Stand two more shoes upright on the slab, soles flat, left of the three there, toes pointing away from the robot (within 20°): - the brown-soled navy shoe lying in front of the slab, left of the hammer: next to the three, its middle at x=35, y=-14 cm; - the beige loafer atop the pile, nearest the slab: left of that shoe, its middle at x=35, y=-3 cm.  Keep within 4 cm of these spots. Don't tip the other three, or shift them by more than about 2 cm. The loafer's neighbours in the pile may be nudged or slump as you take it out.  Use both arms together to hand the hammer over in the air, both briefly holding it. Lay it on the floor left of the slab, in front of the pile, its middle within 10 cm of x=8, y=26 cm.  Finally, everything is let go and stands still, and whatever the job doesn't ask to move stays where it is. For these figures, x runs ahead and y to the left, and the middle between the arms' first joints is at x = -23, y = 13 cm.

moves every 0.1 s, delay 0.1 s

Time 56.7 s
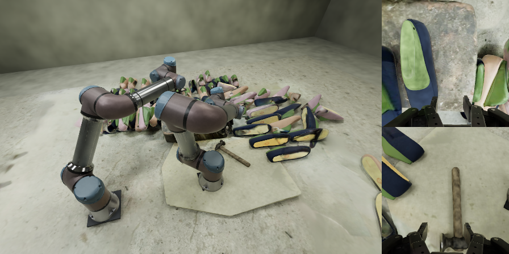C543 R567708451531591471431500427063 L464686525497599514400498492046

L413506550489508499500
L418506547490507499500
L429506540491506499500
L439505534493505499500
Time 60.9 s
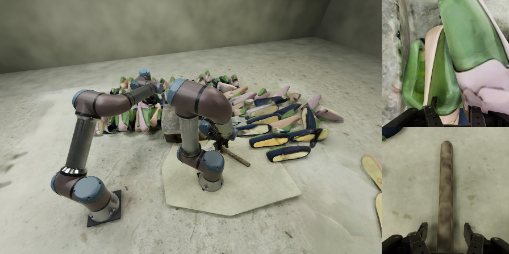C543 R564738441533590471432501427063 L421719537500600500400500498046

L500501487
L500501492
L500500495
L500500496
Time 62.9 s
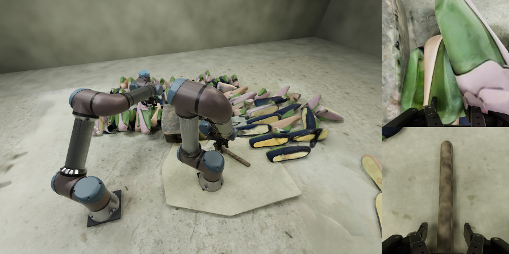C543 R564738440533590471432501427063 L421719533500600500400500498046

hold
R500500500500500500460 L500500501500500500462
R500500500500500500463 L500500501500500500467
R500500499500500500471 L500500501500500500468
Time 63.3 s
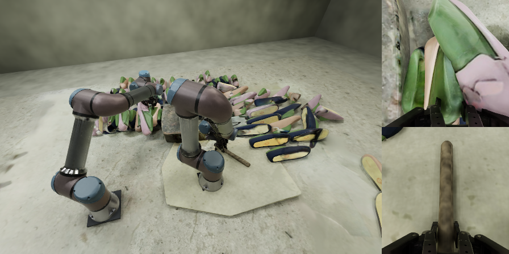C543 R564738441533590471432501427029 L421719533500600500400500498032

R500500499500500500471 L500500501500500500468
R500500499500500500471
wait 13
R500493500 L501496503
R500487500 L503490505
R500470500 L506479510
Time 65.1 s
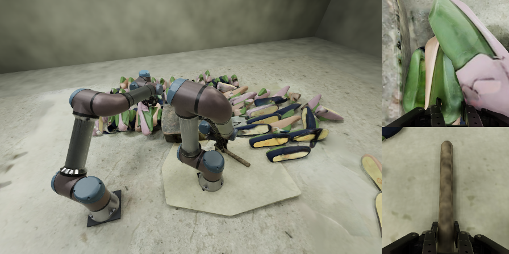C543 R564738440532590471432501427029 L421719534500600500400500498031

R501454502 L509468515
R501432501 L512457515
R500414501 L515450514501499499471
R499403504500504500490 L518439509501499499473
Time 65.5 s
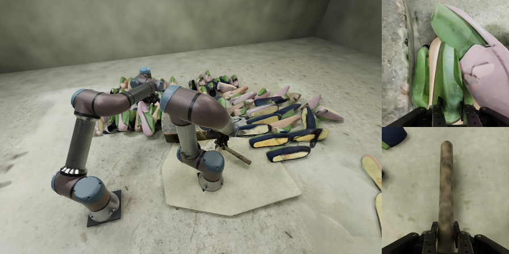C543 R564726440533590471432501427029 L423711537500600500400499497026

R497398507500509500490 L522430503501499499475
R493406515501519500490 L529429493500499500475
R489416522501528500490 L535430484500499501475
R485434530501538500490 L549443468500499502490
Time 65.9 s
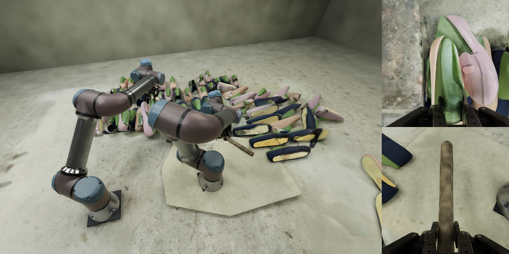C543 R563703443529590468425501434029 L429697538500600500400500496024

R482450536501545500490 L559457455500498503490
R480463540501550500490 L569474442500498504490
R480471543501552500490 L576486433500497505490
R479475545501553501490 L574494433500497505490
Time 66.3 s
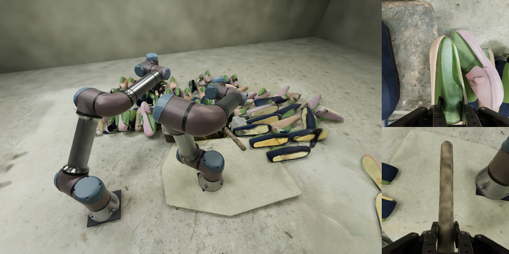C543 R559692451515590460406501466029 L443688527496600499400496495024

R479477546502554501490 L571498435500497505490
R481479544501552501490 L557508447500498504490
R482481542501550501490 L544518458500498503490
R485484537501543501490 L529521472
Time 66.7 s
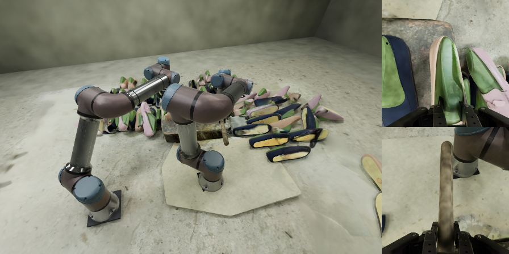C543 R554686461496591459400500510029 L459689513492600499401492492024

R487486532501537500490 L518521482
R490489524501528500490 L510514490
R492491518501521500490 L506508494
R495494512500513500490 L503502497
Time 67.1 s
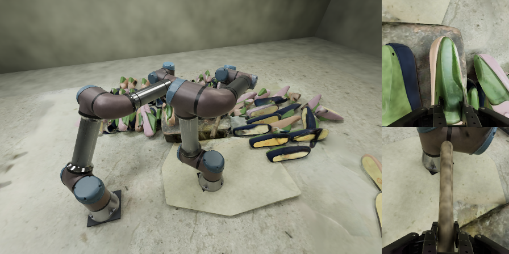C543 R551683468485591462408500538029 L463695509491600499401491492024

R497496508500508500490 L502499498
R499498505500504500490 L502497498
R500499503 L501497498
R500499502 L501497498
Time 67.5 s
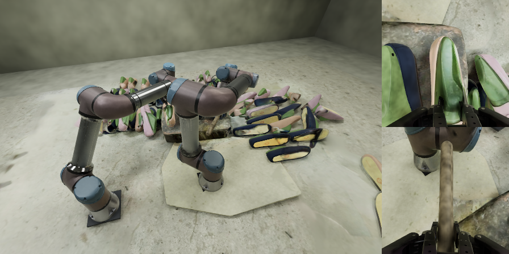C543 R550683470482591463410500544029 L463695509491600499401491492024

L501497499
L501497499
L501497499
L501497499
L501497499
L501497499
hold
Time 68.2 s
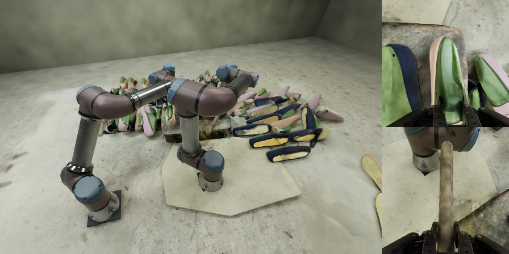C543 R550682470482591463410500544029 L463695509491600499401491492024

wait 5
L500505500499501501490
L500509500
L501515499498503501490
L501520499497503501490
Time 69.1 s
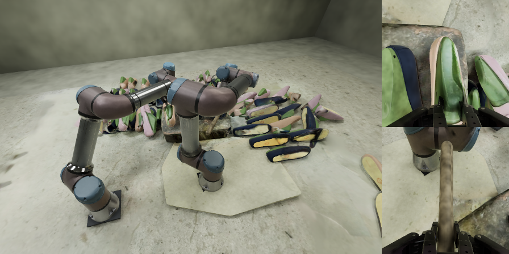C543 R550682470482591463410500544029 L464695509491600499401491492024

L501520499498503501490
L501519499
L501515500
L501511500
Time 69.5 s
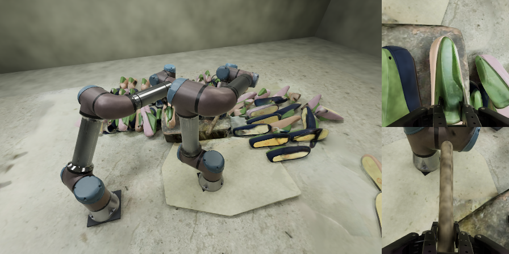C543 R550682470482591463410500544029 L464698508491600497401491495024

L501508500
L500505500
L500504500
L500503501
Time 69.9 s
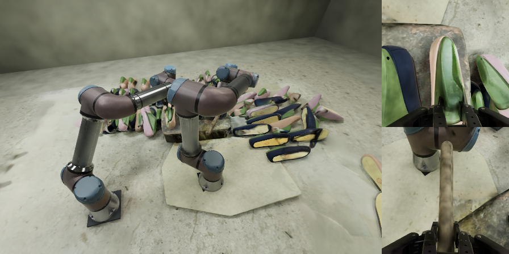C543 R550682470482591463410500544029 L464700508491600497401490495024

L500503501
L500502501
L500502501
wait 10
L500500499500500500536
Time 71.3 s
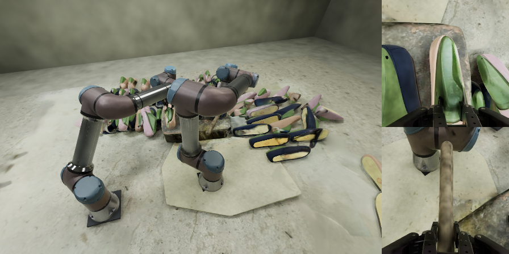C543 R550682470482591463410500544029 L464701509490599497401490495024

L500500499500500500536
L500500499500500500536
L500500499500500500536
L500499500500500500534
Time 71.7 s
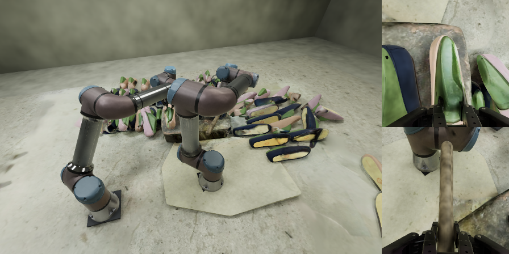C543 R550682470482591463410500544029 L464701508490599497401490495040

L500499500500500500519
L500499500500500500505
hold
hold
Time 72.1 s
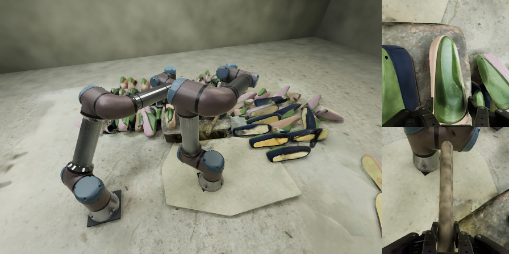C543 R550682470482591463410500544029 L464700508490599497401490495060

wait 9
L500494500
L501488500
R495501498500501500490 L502471500
R489501497500503500490 L504456500
R472503493500506500490 L501448494501503499500
R457504490500509500490 L498444488503506497500
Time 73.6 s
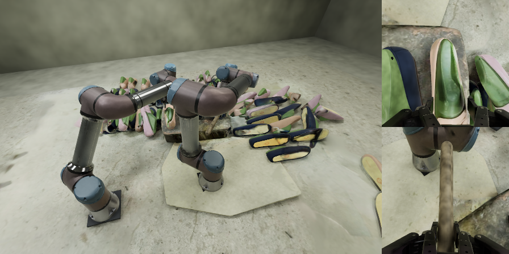C543 R549683470481591463411500546029 L464693509490599497401490495060

R437506485500513500490 L488454473506514495500
R421508481500516500490 L480465460509520492500
R409509478501519500490 L471478446512527490500
R401510476501520500490 L464486435514532488500
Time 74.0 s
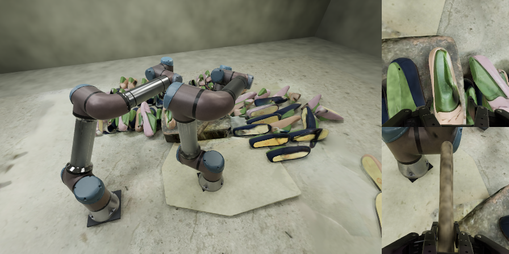C543 R533684466478591466417500555029 L461682502495600503400495507060

R397511475501521500490 L459492427515536486500
R396511474500521500490 L456495423516538485500
R395511474500521500490 L455496420517539485500
R395511473500522500490 L453497420517539485500
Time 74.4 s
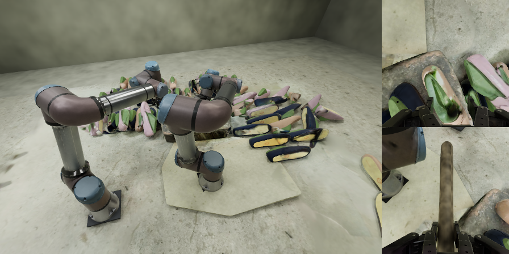C543 R509687460472591471428500569029 L452679485510598515407504536060

R394511473500522500490 L454497419518539485500
R394511473500522500490 L454497419518539485500
R395511473500522501490 L454497419518539485500
R395511473500521501490 L454497419517539485500
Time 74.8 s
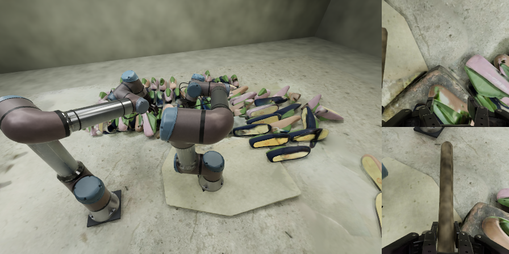C543 R484690454468592476442500581029 L441678465529593523424507565060

R401510474500520501490 L457498423516537486500
R407509475500519501490 L460498428516535487500
R420507478500516501490 L466498438514530489500
R431506481500514501490 L471498446512526490500
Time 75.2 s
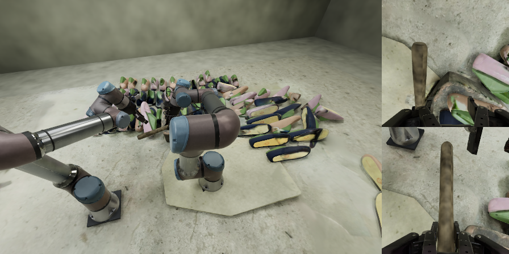C543 R461692448464592482456500590029 L431677447546585524448505585060

R448505486500510500490 L478499459509519492500
R461504489500508500490 L483500470506514494500
R475502493500505500490 L489500481504509496500
R485501496 L494501489502505498500
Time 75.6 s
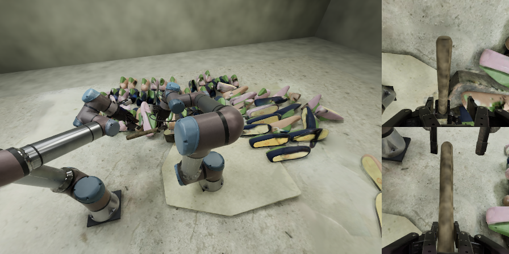C543 R449693445463592485464500593029 L426676438555580522462501593060

R492501498 L497501494501503499500
R496501499 L498502497
R498500499 L499502498
L499502499
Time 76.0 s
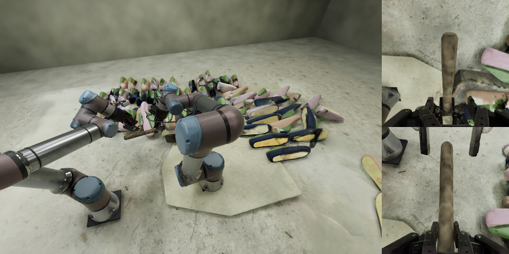C543 R447693444462592486465500594029 L426676436557580521465500594060

L499502499
L499502499
L499502499
hold
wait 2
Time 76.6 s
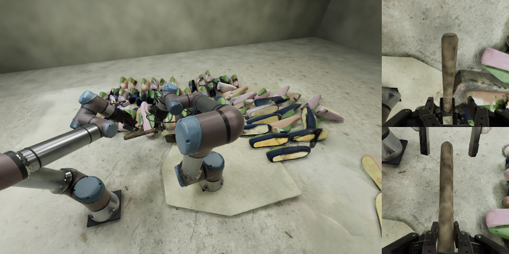C543 R447693444462592486465500594029 L425677436557580521465500594060

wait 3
L505505502
L509511504
L519523508502500500500
L527534511
L531540512
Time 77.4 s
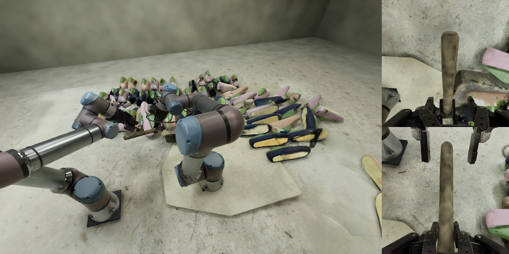C543 R447693444462592486465500594029 L428680437556580521465500594060

L532542512
L528536510
L523530508
L515520505
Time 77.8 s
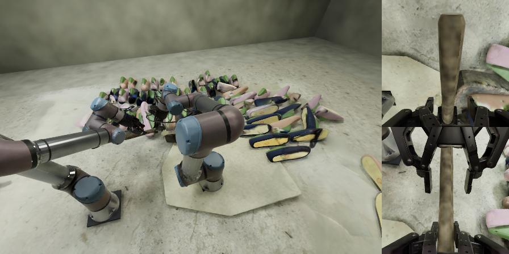C543 R447693444462592486465500594029 L435690440556580522465499594060

L509512503
L505507502
L503503501
L502502501
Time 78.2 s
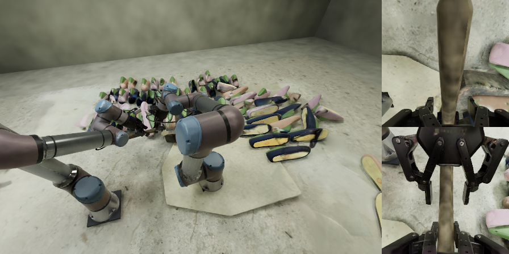C543 R447693444462592486465500594029 L437693441556580522465499594060

hold
hold
L500500500501501500460
L500500500501501500460
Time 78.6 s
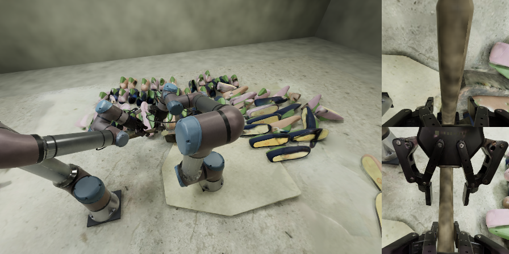C543 R447693444462592486465500594029 L437693441556579522465499594060

L500500500501501500460
hold
L500500500500500500460
L500500500500500500462
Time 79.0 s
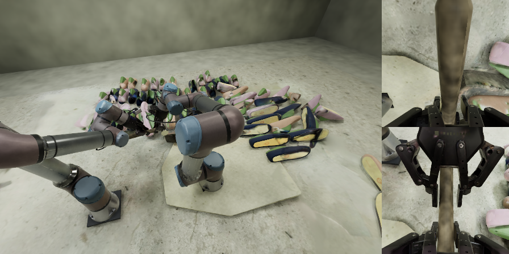C543 R447693444462592486465500594029 L438693440557579522466498594028

L500499501500500500472
L500499501500500500472
L500499501500500500472
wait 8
R499500500500500500531
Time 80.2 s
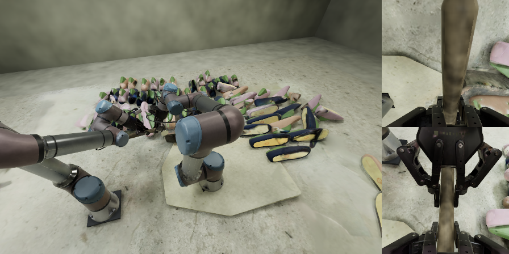C543 R447693444462592486465500594029 L438693440557579522466499594028

R499500500500500500531
R500500500500500500531
R500500500500500500531
R500500500500500500526
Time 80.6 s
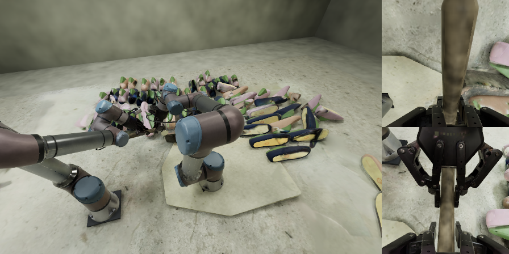C543 R447693444462591486465500594048 L437693441557579522466498594028

R500500500500500500511
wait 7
R503495501
R505489502
R512473504
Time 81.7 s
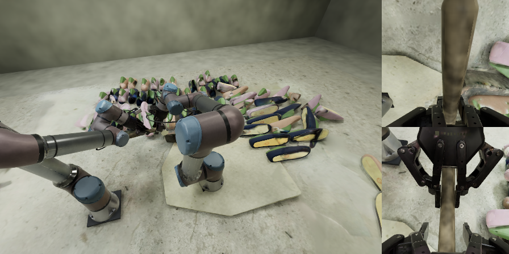C543 R447693444462591486465500594060 L438693441557579522466498594028

R518458507
R526442519 L495504498
R532430530 L491508496
R535429548 L477520491499499499490
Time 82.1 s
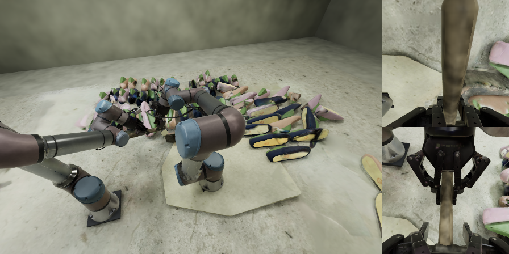C543 R451682447462591486465500594060 L437693441557579522466498594028

R536431562 L464532486498499498490
R535439569 L450548481498499497490
R533446572 L440563477497499497490
R528456565 L441574477498499497490
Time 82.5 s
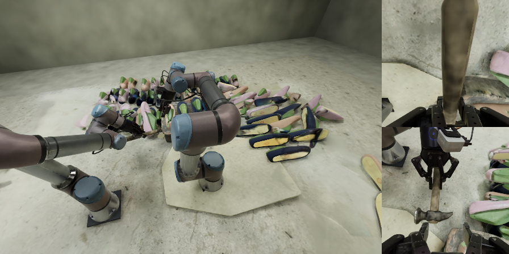C543 R459666462462592486465500594060 L428701437558578522465500594028

R524463557 L444581478498499497490
R518472544 L456584481
R514480533 L465585484
R509487521 L476577488
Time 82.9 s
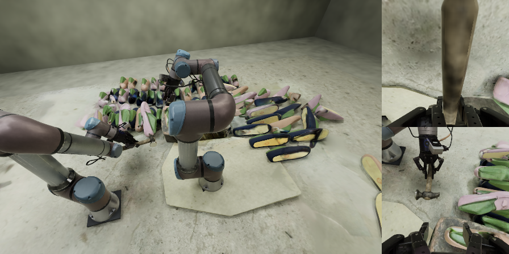C543 R464658475462592486465500594060 L416720433560577521465502593028

R506493512 L485570491
R503496506 L491555494
R502498503 L495543495
R501499502 L497532496
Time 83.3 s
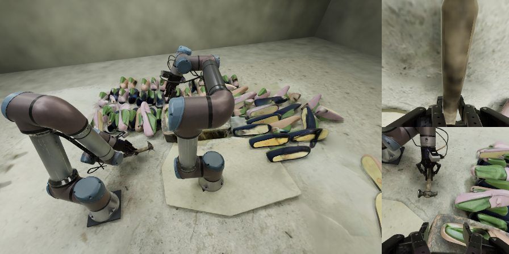C543 R466656478462591486465500594060 L412736432560577521464502593028

L498525497
L499517498
L499511498
L499506498
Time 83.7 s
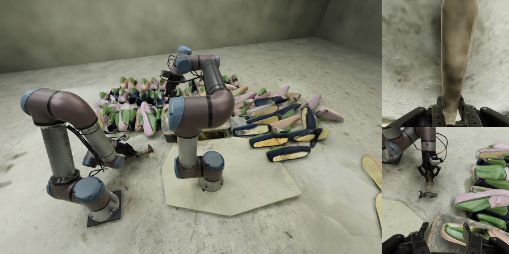C543 R466656478462591486465500594060 L412741431560577521464502593028

L499504498
L499502498
L500502498
L500502499
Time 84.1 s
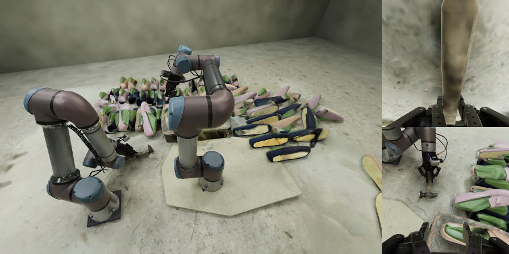C543 R466656478462591486465500594060 L412742431560577521464502593028

L500502499
L500502499
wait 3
L499501499499500500532
L499500499499500500532
L499500499499500500532
L500500500500500500532
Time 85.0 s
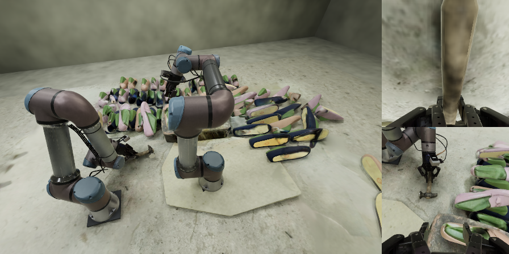C543 R466656478462591486465500594060 L412742431560577520464503593029

L500499500500500500531
L500499500500500500516
hold
hold
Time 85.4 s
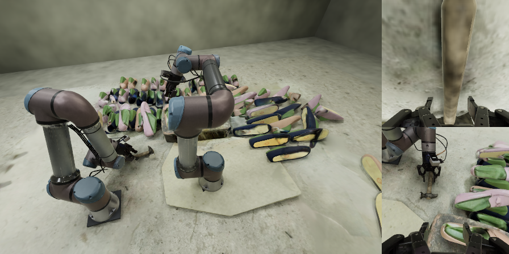C543 R466656478462591486465500594060 L412742431560577520464503593060

hold
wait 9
L496496499
L492491498
L480476494
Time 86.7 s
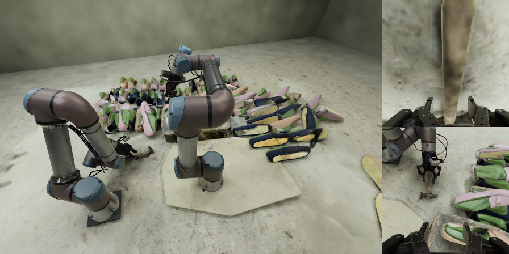C543 R466656478462591486465500594060 L412742431560577520464503593060

L470463490
L460450487
L454441484
L455442484
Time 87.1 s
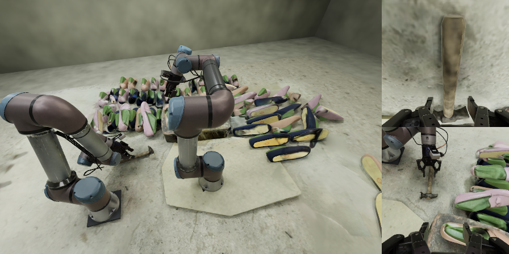C543 R466656478462591486465500594060 L404732429560577520465503593060

L458445484
L467457487
L475467490
L484479493
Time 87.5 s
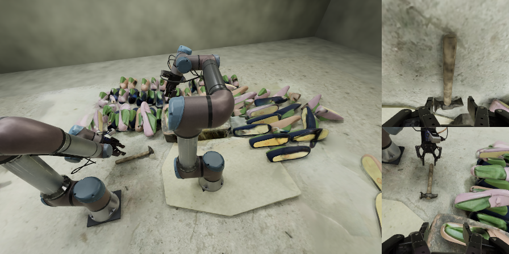C543 R466656478462591486465500594060 L395720425560577520464503593060

L491487496
L495493498
L498496499
L499498500
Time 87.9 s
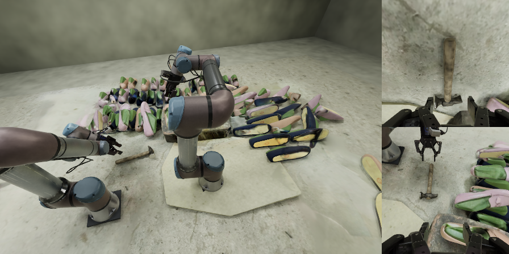C543 R466656478462591486465500594060 L393717424560577520464503593060

hold
hold
hold
hold
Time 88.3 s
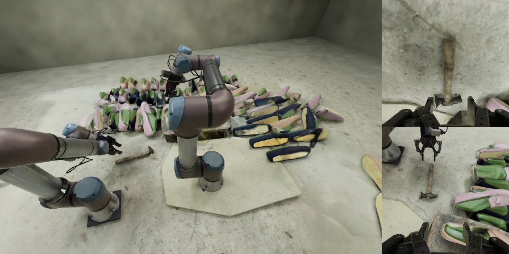C543 R466656478462591486465500594060 L393717424560577520464503593060

hold
hold
hold
hold
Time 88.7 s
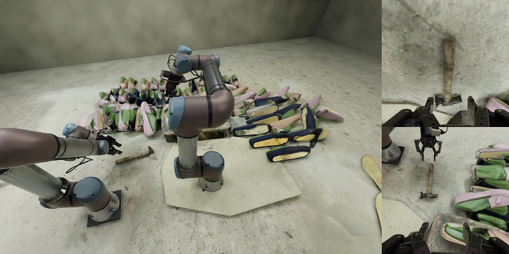C543 R466656478462591486465500594060 L393717424560577520464503593060

hold
hold
hold
hold
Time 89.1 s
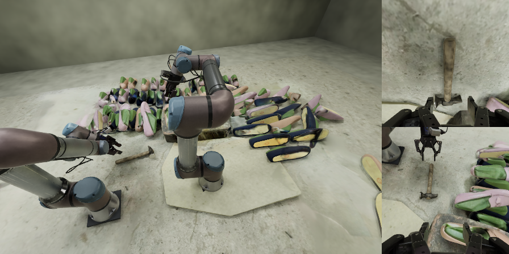C543 R466656478462591486465500594060 L393717424560577520464503593060

hold
